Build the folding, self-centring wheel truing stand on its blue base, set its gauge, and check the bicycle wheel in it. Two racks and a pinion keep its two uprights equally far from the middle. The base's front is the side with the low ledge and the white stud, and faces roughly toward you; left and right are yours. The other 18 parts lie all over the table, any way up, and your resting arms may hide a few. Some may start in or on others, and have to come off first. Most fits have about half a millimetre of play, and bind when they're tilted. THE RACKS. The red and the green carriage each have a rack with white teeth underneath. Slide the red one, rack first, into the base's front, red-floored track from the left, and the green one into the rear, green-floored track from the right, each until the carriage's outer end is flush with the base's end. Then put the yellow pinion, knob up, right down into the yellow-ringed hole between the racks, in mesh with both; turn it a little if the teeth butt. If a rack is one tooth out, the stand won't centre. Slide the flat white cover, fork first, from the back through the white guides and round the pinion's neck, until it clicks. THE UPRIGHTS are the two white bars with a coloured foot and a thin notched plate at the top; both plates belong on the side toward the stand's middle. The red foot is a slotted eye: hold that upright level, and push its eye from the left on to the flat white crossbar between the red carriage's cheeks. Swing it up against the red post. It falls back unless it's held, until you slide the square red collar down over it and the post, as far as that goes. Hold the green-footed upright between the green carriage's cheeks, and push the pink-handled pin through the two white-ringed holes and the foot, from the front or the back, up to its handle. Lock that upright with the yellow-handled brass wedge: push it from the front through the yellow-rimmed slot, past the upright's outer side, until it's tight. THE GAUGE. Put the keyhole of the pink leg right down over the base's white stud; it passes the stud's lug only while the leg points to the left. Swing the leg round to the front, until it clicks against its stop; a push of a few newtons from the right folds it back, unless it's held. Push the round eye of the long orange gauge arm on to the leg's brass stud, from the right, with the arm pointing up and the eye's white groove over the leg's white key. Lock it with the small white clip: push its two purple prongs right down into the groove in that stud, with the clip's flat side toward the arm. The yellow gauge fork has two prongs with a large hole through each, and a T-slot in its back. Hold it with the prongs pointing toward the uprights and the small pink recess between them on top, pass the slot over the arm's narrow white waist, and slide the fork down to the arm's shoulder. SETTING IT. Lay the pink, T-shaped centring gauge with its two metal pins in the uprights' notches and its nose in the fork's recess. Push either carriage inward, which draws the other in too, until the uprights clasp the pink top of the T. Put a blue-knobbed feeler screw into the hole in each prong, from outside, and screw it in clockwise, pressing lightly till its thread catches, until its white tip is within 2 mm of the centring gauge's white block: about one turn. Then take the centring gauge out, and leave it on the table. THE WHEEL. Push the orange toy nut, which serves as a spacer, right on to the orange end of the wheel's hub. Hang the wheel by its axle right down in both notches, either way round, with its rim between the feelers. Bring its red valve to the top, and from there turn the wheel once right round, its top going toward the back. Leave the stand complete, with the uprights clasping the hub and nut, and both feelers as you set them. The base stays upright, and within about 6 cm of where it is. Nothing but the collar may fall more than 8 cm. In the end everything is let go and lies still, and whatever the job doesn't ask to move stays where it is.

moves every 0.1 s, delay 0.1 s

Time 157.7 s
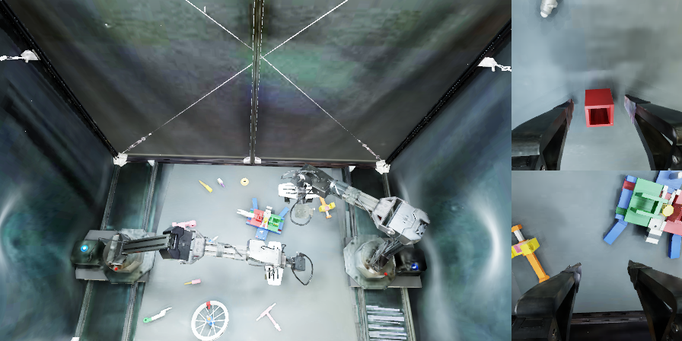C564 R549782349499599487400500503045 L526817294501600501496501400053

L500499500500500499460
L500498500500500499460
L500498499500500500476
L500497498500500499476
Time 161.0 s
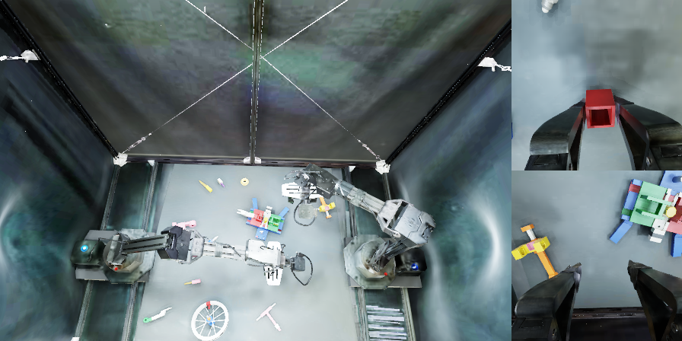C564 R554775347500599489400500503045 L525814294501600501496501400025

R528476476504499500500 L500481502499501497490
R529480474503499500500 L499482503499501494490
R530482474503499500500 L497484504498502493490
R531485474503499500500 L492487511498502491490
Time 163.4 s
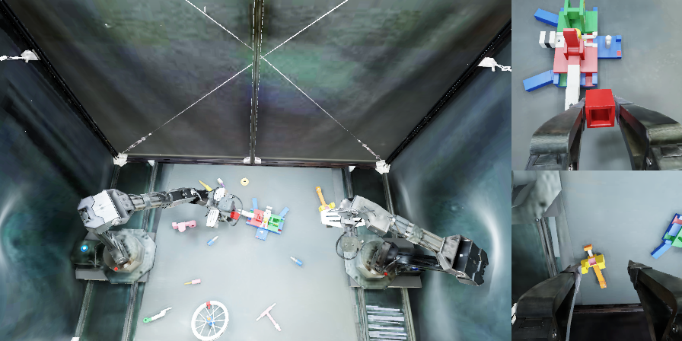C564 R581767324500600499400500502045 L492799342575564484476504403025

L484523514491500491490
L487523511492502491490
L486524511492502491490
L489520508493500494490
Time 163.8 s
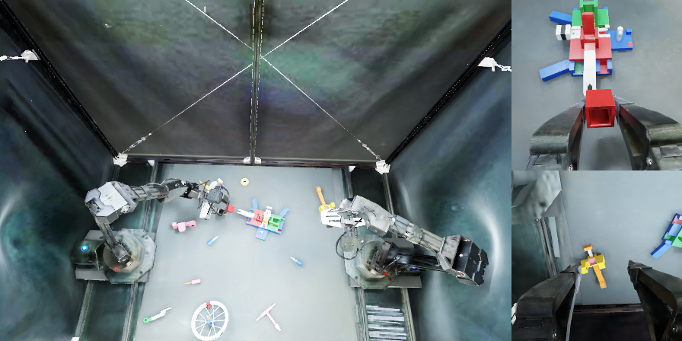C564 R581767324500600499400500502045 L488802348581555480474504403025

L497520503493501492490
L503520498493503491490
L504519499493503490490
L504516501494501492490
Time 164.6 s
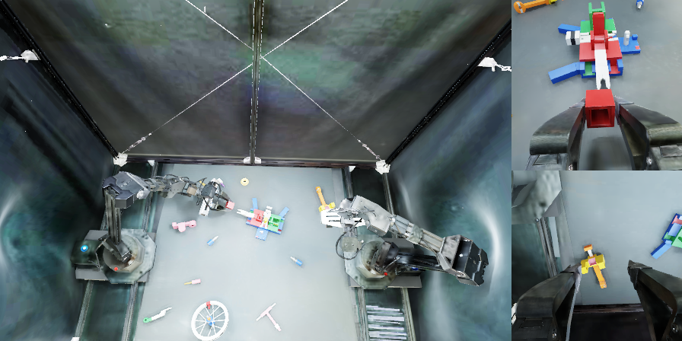C564 R581767324500600499400500502045 L489805352589539476472505404025

L507511490496501501490
L504512491496501501490
L501512493496500502490
L501512493496500502490
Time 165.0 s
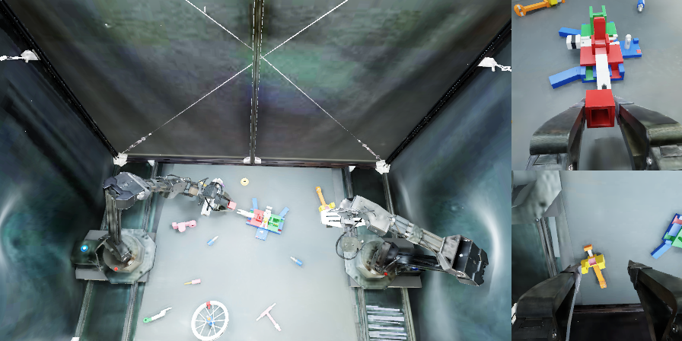C564 R581767324500600499400500502045 L490805352589539476472505404025

L501512493496501502490
L501511492496501501490
L500509493496501501490
L500506496
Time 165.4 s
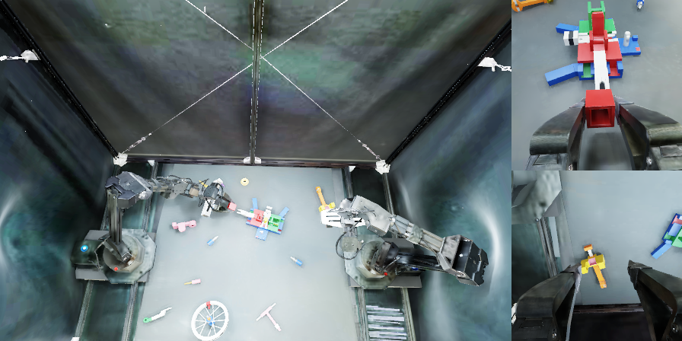C564 R581767324500600500400500502045 L490807351589539475472502404025

L500503498
hold
hold
hold
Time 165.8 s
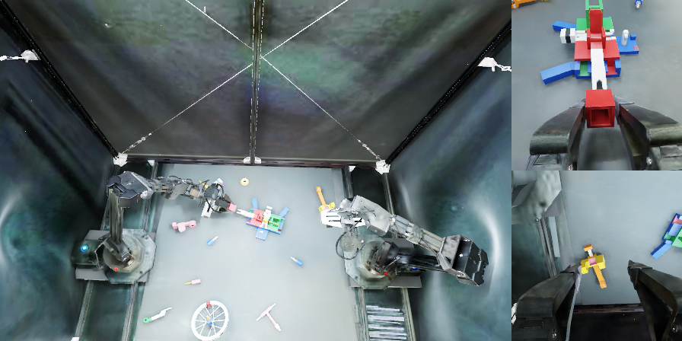C564 R581767324500600500400500502045 L491808350588539474471500404025

L503500498
L505500497
L507501497500499499490
L505501498
L503501500
hold
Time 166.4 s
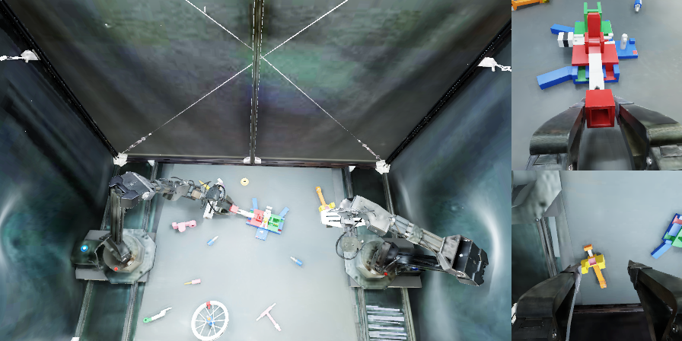C564 R581767324500600500400500502045 L493808349589538474472500404025

hold
hold
hold
hold
hold
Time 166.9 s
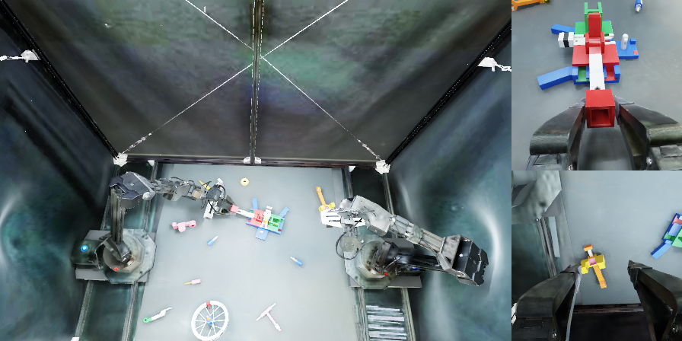C564 R581767324500600500400500502045 L493808349589538474472500404025

hold
L501500500
L503499499
L503500499
L503499499
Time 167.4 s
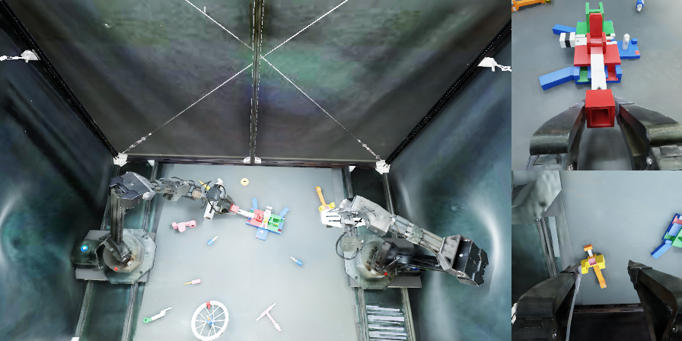C564 R581767324500600500400500502045 L493808349589538474472501404025

L503500498
L503499498
L503500498
L502500498
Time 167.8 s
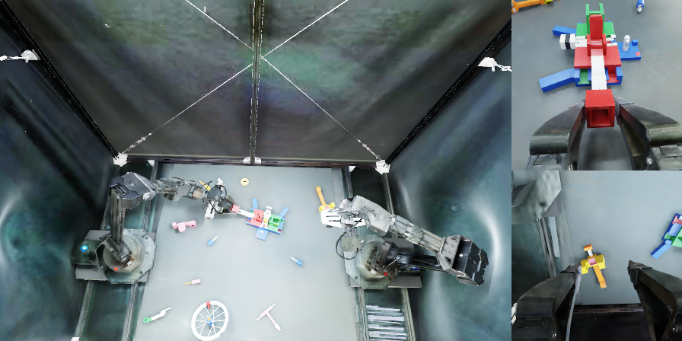C564 R581767324500600500400500502045 L494808349589538474472501404025

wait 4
L502500499500500500490
L503500497
L504500498
L505500498
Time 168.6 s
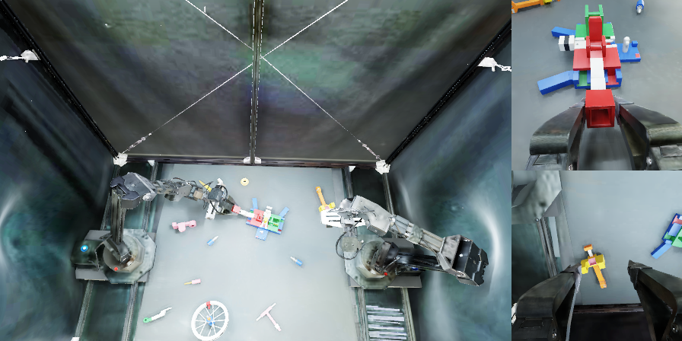C564 R581767324500600500400500502045 L495808348589538474472501404025

L503500499
hold
hold
hold
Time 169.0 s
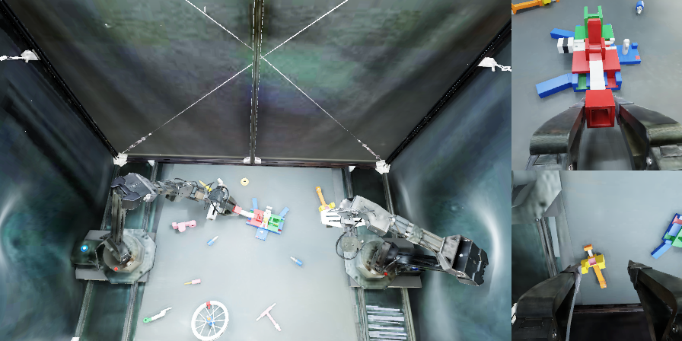C564 R581767324500600499400500502045 L496808348589538474472501404025

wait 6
L501497500501500501490
L501494500
L502490499
L504486499502501500490
L507487499502501501490
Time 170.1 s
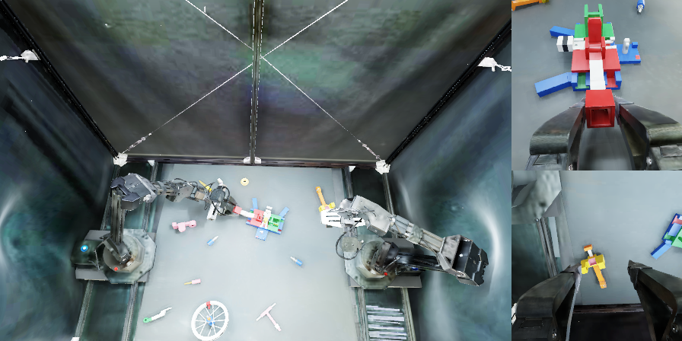C564 R581767324500600499400500502045 L496807347588540474472500404025

L510487498
L512489498502500501490
L512492498503500502490
L512495498503501502490
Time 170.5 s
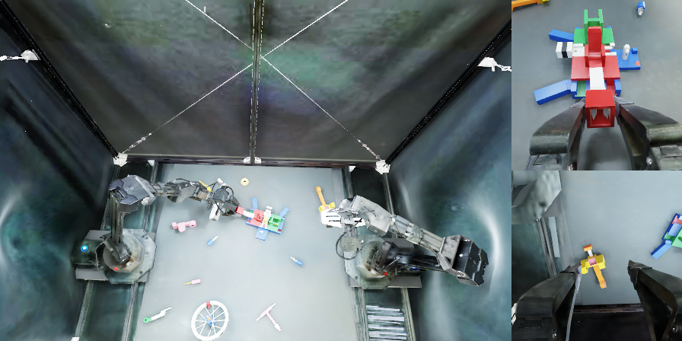C564 R581767324500600499400500502045 L499806346587543475472499404025

L512498499503501501490
L510493498504501507490
L508489498505500514490
L507484499508501517490
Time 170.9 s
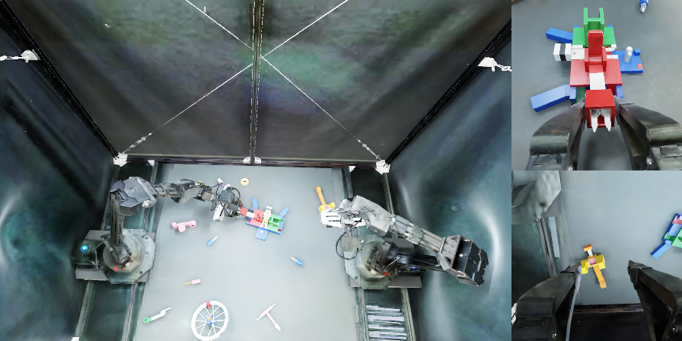C564 R581767324500600499400500502045 L502807346582552476473497404025

L508480499510502516490
L508481499510503515490
L508481499510503515490
L509481498509503514490
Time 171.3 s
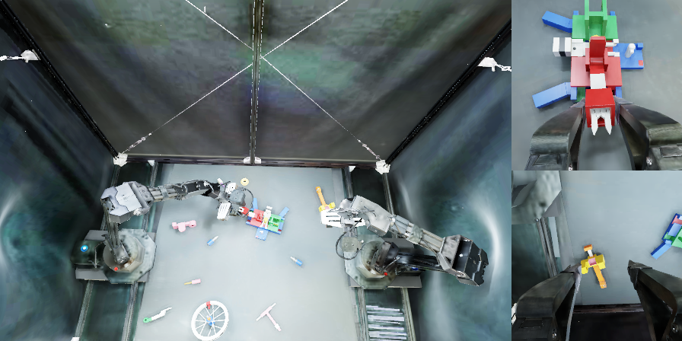C564 R581767324500600499400500502045 L503804345568571480474497403025

L511480498510503513490
L513480496510504514490
L515479495510504515490
L516482495509504517490
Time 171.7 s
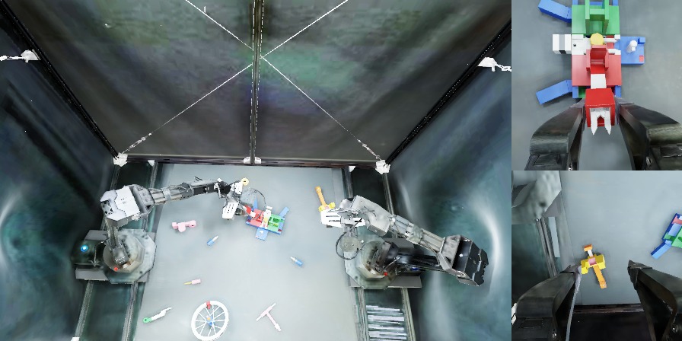C564 R581767324500600499400500502045 L505799345552584485474499404025

L515485497509503518490
L514489497509503519490
L514491496509503519490
L515491497508502517490
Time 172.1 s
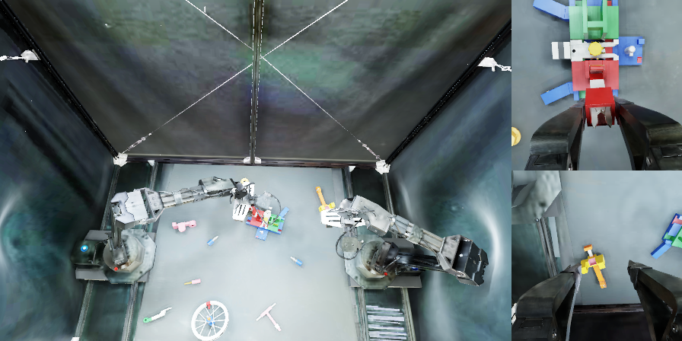C564 R581767324500600499400500502045 L509796343530595492472500404025

L513493497507502515490
L512494498506502512490
L511495498505501511490
L511494498505501510490
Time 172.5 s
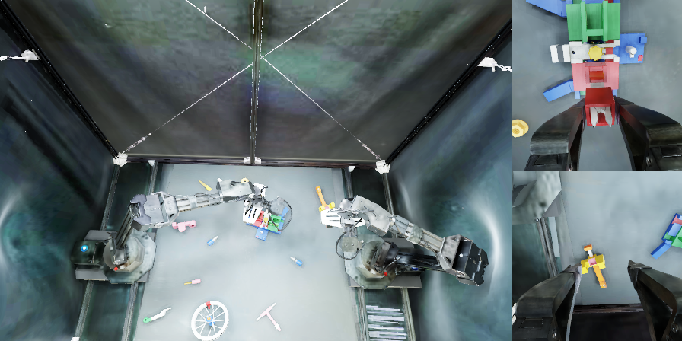C564 R581767324500600499400500502045 L513795342512599497471501404025

L510495498504501509490
L510496499504501509490
L507495500503501505490
L505495500
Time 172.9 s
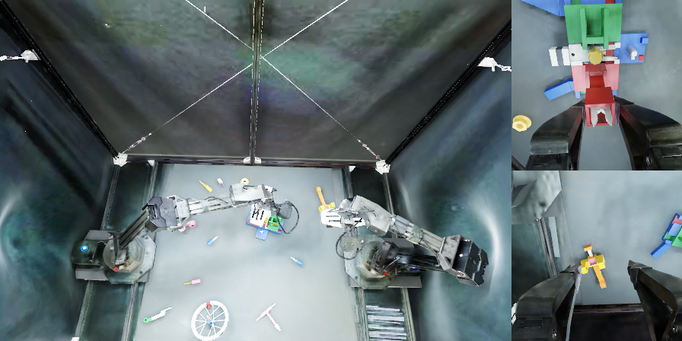C564 R581767324500600499400500502045 L515795342501600500470501405025

L504494500
L504494500
L504494500
L504494501
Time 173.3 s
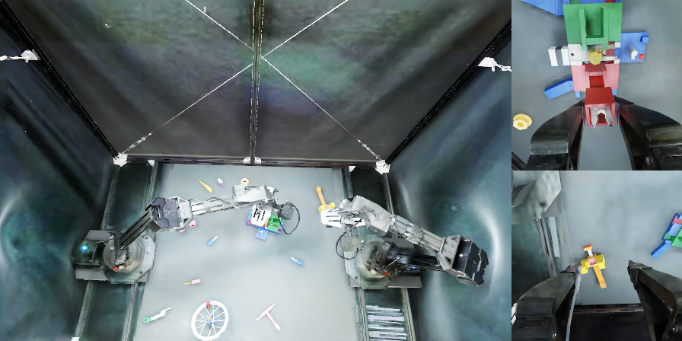C564 R581767324500600499400500502045 L515795342499600501470501405025

L503495500
L503495500
L503496500
L503496499
L503496499
L502496499
L502496499
L502497500
L502497499
L501497499
L501497499
L500498499
L500498499
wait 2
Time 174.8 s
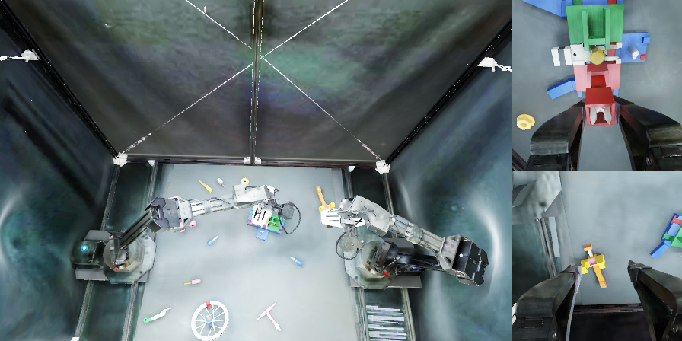C564 R581767324500600500400500502045 L516795342501600502470502405025

hold
hold
hold
hold
hold
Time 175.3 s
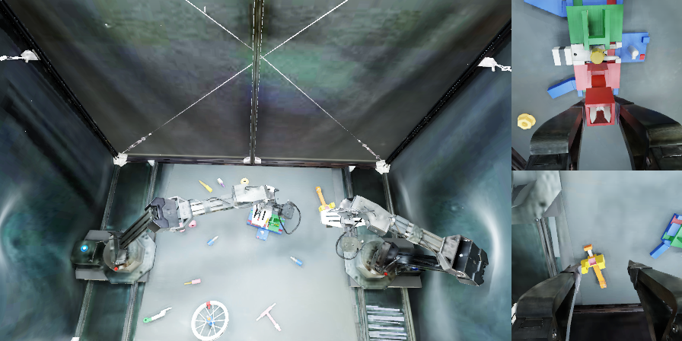C564 R581767324500600500400500502045 L516794342501600502470502405025

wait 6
L499505500
L500507499
L500507499
L500508499
L500510500
L500510500
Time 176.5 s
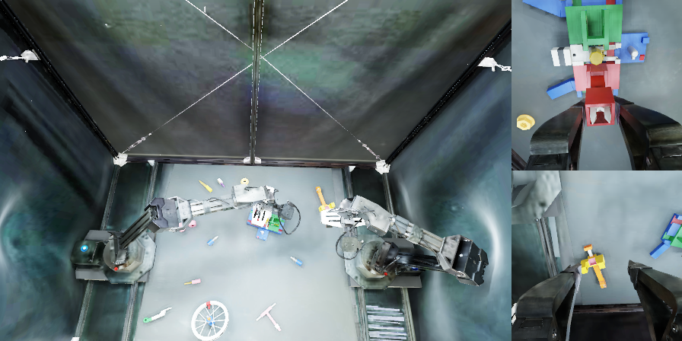C564 R581767324500600500400500502045 L516795342501600502470502405025

L500512499
L500510499
L500509500
L500507500
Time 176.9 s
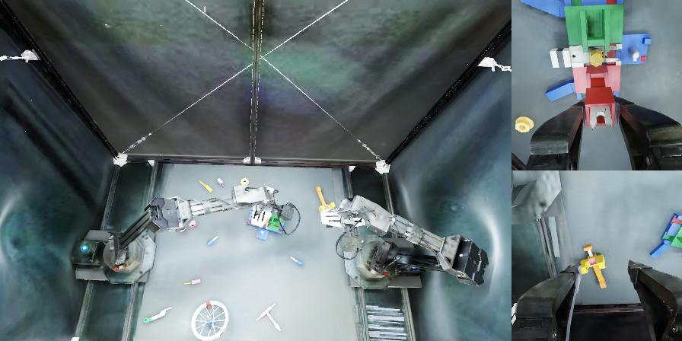C564 R581767324500600500400500502045 L516796342502600502470503405025

L500506500
L500506499
L500506499
L500507499
L500506500
L500505500
L500505500
L500505499
L500503500
hold
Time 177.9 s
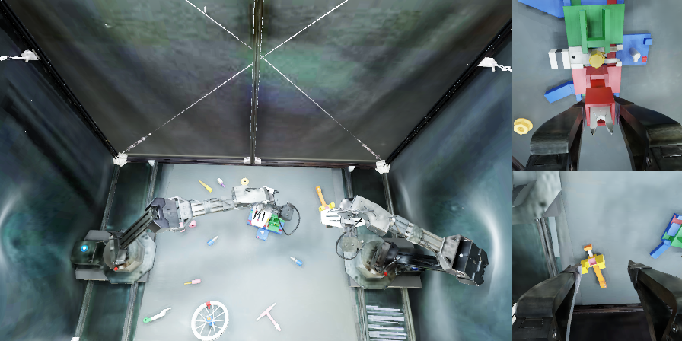C564 R581767324500600500400500502045 L516798342501600502470502405025

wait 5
L500500500
L500502500
L500503500
L500504500500500499490
L500509500
L500511500
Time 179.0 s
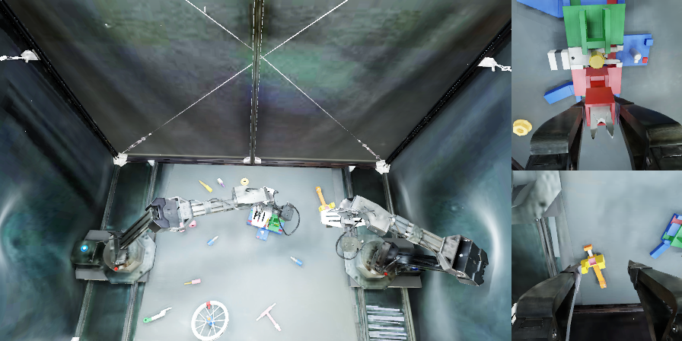C564 R581767324500600500400500502045 L516799342501600502470502405025

L500510500
L499510499
L498511500
L499511499
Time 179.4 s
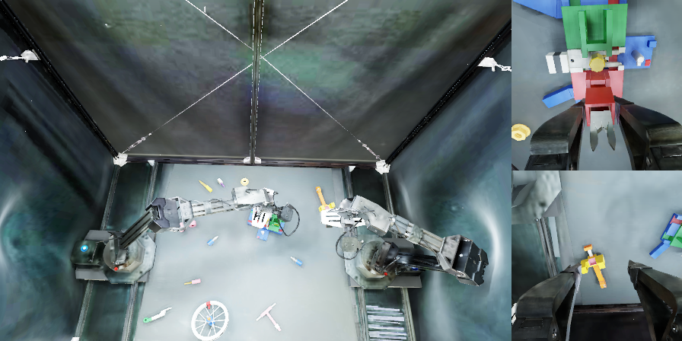C564 R581767324500600500400500502045 L516801342502600502470503405025

L499510500
L499509500
L499508500
L499507500
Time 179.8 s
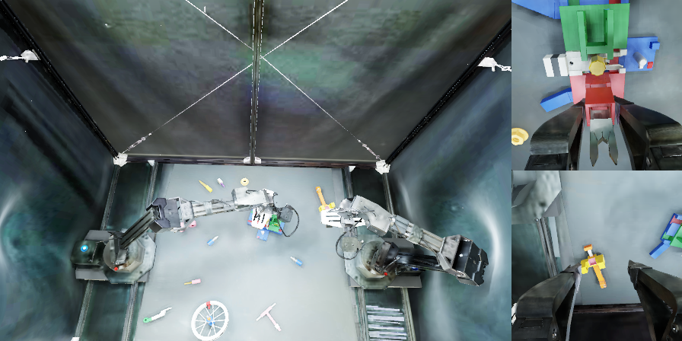C564 R581767324500600500400500502045 L516804342502600502470503405025

L499505500
L499504499
L499504499
L499502501
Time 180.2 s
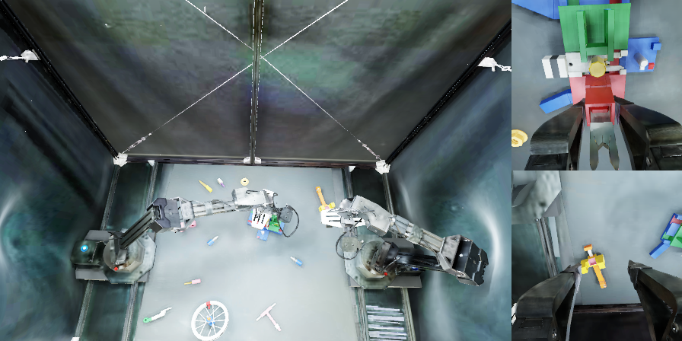C564 R581767324500600500400500502045 L516804342502600502470503405025

hold
L499502501
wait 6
L496500501
L493501502
L491501502
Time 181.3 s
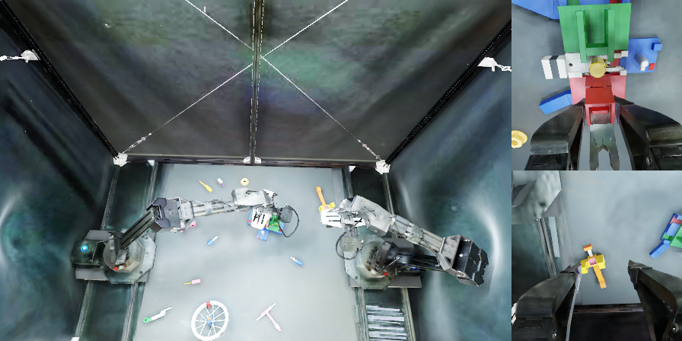C564 R581767324500600500400500502045 L516805342503600502470503405025

L488500503
L486501504
L484500506
L485500506500500503490
